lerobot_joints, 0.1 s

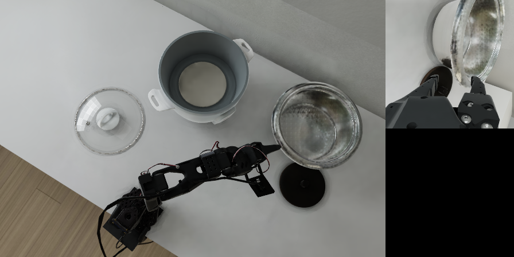R joints 31 8 3 29 -3, 281 -171 122, 63 -42 -65, 55 -35 76, 38. Camera 65 -112 891, 19 15 -97, 61 -79 0
{"j1.pos": 30.9, "j2.pos": 8.3, "j3.pos": 2.7, "j4.pos": 28.6, "j5.pos": -2.7, "grip.pos": 33}

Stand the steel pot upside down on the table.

{"j1.pos": 29.7, "j2.pos": 11.0, "j3.pos": -0.5, "j4.pos": 28.0, "j5.pos": -2.5, "grip.pos": 33}
